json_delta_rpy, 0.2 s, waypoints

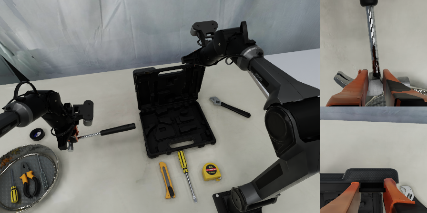R 434 -278 253, 61 1 -79, 2 -100 0, 27. L 305 181 115, -2 -4 -100, -100 3 2, 19. Camera -92 -15 717, 60 -15 -78, -21 -98 2

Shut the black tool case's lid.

{"right": {"position": {"x": -41.2, "y": -0.2, "z": -17.1}, "rotation": {"roll": -0.2, "pitch": 4.8, "yaw": 0.1}, "grip": 0.23}, "left": {"position": {"x": 3.3, "y": -0.7, "z": 8.1}, "rotation": {"roll": -0.4, "pitch": -1.2, "yaw": 0.0}, "grip": 0.00}}
